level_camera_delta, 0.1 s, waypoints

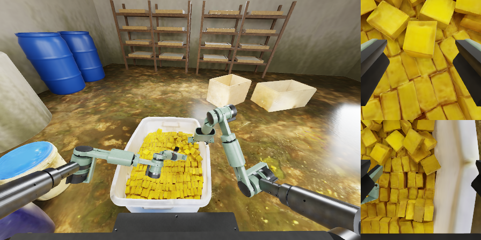R 132 585 522, 0 91 41, 100 -1 0, 75. L 11 741 548, 31 75 58, 91 -7 -40, 55. Base. Camera 1027, 1 61 79, 100 -2 0

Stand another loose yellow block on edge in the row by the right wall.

R500500500501500500500 L497504501504503505502 B500500500
